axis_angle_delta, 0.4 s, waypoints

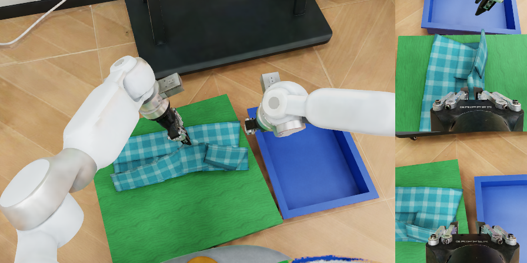R 538 -240 224, 31 -1 -95, -5 -100 0, 32. L 557 -56 208, -14 -39 -91, -99 1 15, 12. Camera 65 40 1208, 46 -11 -88, -24 -97 0

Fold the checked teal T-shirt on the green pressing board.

right position: 0.0 0.0 0.0; rotation: -0.26 -0.70 -0.66 0.1; gripper: 3.2
left position: 2.2 0.1 -2.5; rotation: 0.04 -0.83 0.56 6.1; gripper: 0.0
